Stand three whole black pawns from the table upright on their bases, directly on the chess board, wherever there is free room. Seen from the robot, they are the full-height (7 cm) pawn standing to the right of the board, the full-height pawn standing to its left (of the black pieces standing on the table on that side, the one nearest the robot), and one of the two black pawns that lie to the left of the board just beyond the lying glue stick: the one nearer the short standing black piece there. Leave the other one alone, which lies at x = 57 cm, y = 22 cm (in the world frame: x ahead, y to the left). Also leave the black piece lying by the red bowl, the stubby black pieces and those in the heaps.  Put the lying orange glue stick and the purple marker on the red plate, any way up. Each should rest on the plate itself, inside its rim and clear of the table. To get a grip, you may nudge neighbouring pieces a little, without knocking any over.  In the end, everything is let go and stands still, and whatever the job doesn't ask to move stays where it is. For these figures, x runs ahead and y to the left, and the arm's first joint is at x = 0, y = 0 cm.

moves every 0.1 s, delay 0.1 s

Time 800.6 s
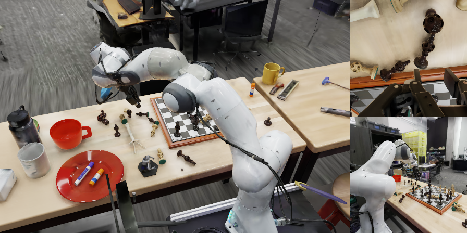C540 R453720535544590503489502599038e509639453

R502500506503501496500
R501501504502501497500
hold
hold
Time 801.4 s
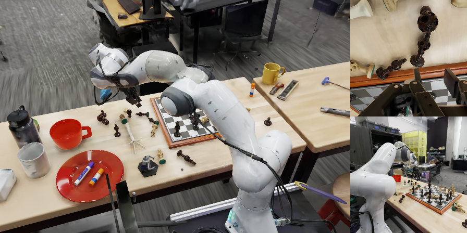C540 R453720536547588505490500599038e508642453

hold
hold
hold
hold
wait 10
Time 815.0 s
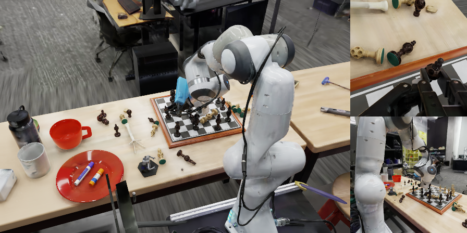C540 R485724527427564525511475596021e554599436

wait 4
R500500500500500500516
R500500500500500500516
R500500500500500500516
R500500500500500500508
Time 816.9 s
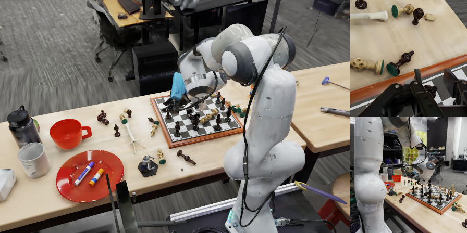C540 R480716526431568523509476597037e553597431

R461475474493501481514
R461484475493501481511
R463490476493502481500
R464494478493502481500
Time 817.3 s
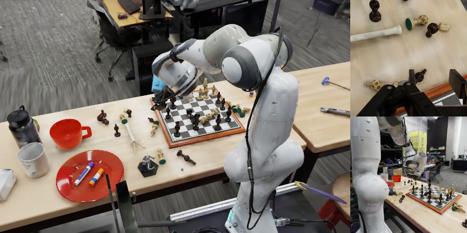C540 R467709519445582518504481598051e551596426

R464497480493503481500
R463501480493503480500
R463504480491502480500
R464506483491502480500
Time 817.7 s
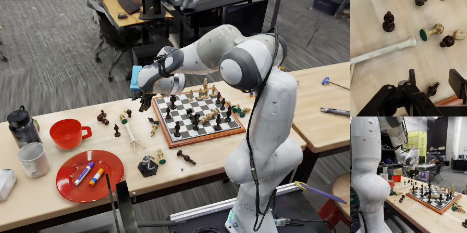C540 R454708512462591514501485599051e548597427

R465507486491503479500
R465508488492503478500
R466508489492503479500
R476507495494503484500
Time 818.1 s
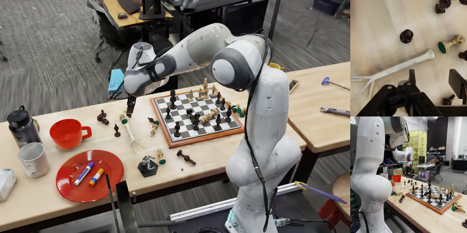C540 R441708505479598506499493600051e541601432

R481507499495503485500
R486507501496503485500
R489506501497503486500
R489506500498502488500
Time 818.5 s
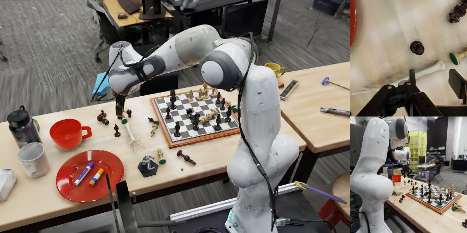C540 R435710503489599502499498600051e535605437

R491506501499502490500
R495505502499502492500
R498503503500502492500
R502501504500502493500
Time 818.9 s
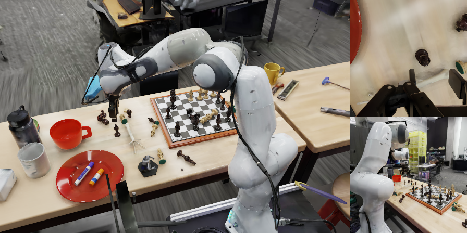C540 R429712501494600499498501600051e530609441

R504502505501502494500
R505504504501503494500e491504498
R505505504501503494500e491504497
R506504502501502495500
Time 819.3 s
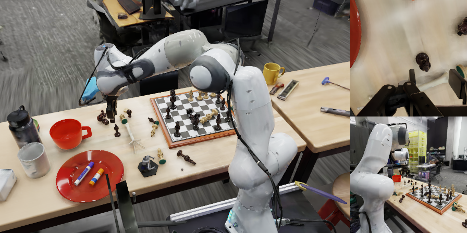C540 R428714501496600499498501600051e527611441

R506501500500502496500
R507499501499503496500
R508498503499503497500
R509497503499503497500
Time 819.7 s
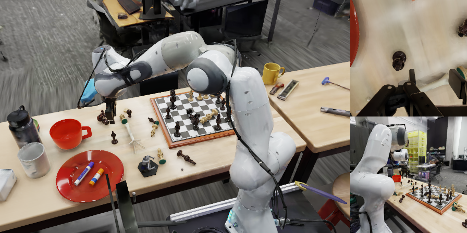C540 R427715501497600500498500600051e526612441

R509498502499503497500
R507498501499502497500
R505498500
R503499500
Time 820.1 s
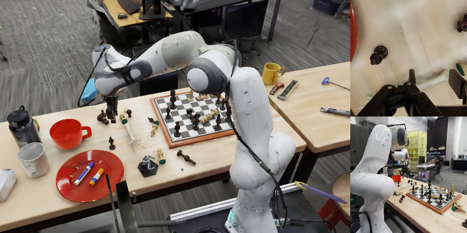C540 R429714501500600499500501600051e526612441

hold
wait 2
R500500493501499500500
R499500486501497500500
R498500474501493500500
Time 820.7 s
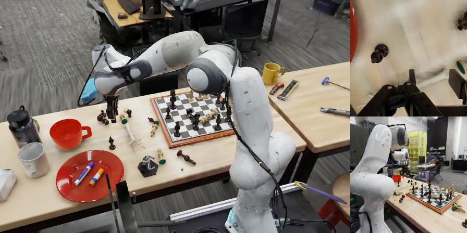C540 R429714501500600499500501600051e525612441

R498500463501490500500
R500499455501487500500
R502498452502485501500
R504504457502487501500
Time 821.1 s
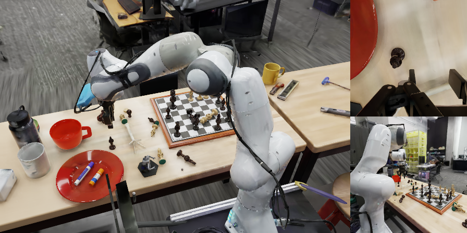C540 R426715489502600497492503600051e525611438

R506511463503490502500
R507511477503493502500
R508517488503495502500
R508519495503496502500
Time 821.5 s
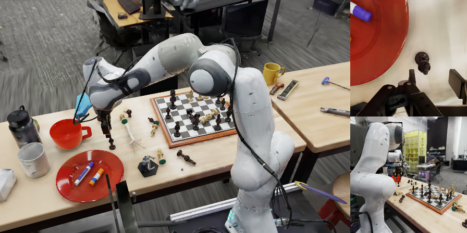C540 R425719480502600497486503599051e525609435

R506519498503497502500e500497493
R505519499503497502500e498498494
R503517500503497502500
R501515499502497502500
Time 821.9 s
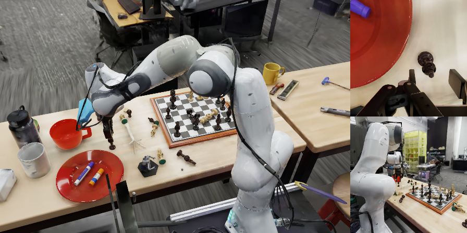C540 R427723480502600498485502599051e525609435

R500514499501497502500
R500510500501498502500
R500510501501498503500
R500510501502498503500
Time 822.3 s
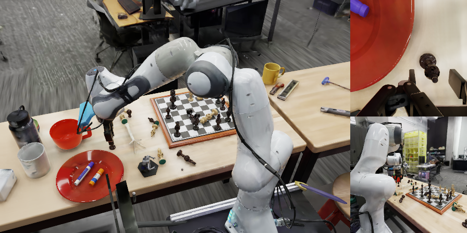C540 R427727480503600498485502599051e523610435

R500512500502498503500
R500510499501497502500
R500508499501497502500
R500505500502497502500
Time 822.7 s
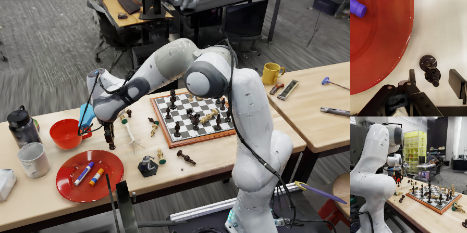C540 R427729480502600498485502599051e523611436

R499503501502497502500
R499502501502497502500
R499502501502497502500
R500502501502498502500
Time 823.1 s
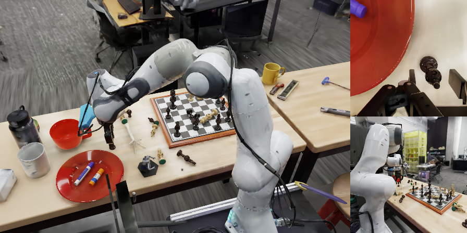C540 R427729480502600498485502599051e523611436

R502502500
R503500500
R503498500
R502497500
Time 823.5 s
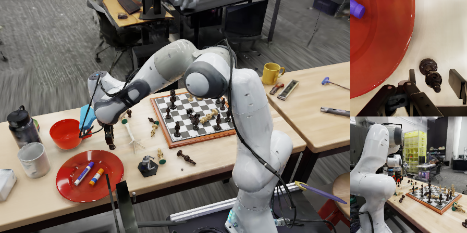C540 R427731480500600500483501599051e523611436

R502496500
R502496500
R502497499
R501499499
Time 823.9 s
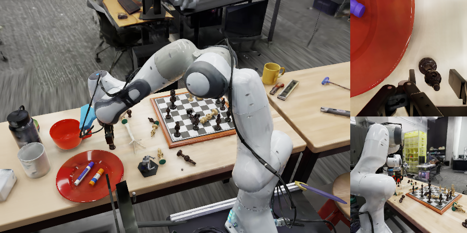C540 R427730480500600500483500599051e523611435

hold
hold
hold
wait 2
R499500500500500500460
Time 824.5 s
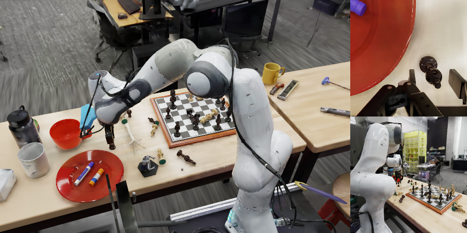C540 R427730480500600500483500599051e523610435

R499500500500500500460
R499500500500500500460
R500500500500500500463
R500500501500500500474
